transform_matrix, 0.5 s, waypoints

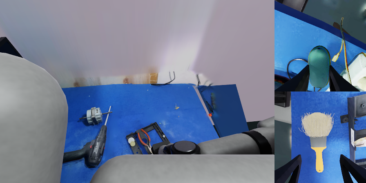R 215 -36 72, 0 0 -100, 96 26 0, 59. L 134 425 66, 1 0 -100, -50 87 -1, 29. Base. Camera 62 61 643, 69 0 -73, 0 -100 0
right matrix: -0.263 0.965 -0.003 0.215 0.965 0.263 0.004 -0.036 0.005 -0.002 -1.000 0.072; gripper: 0.059
left matrix: -0.867 -0.499 0.010 0.134 -0.499 0.867 -0.003 0.425 -0.007 -0.008 -1.000 0.066; gripper: 0.029
base: 0.000 0.000 0.000

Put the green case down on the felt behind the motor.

right matrix: -0.264 0.965 -0.002 0.215 0.965 0.264 0.005 -0.035 0.005 0.000 -1.000 0.072; gripper: 0.061
left matrix: -0.872 -0.490 -0.016 0.128 -0.490 0.872 -0.006 0.421 0.017 0.002 -1.000 0.066; gripper: 0.014
base: 0.000 0.000 -0.001
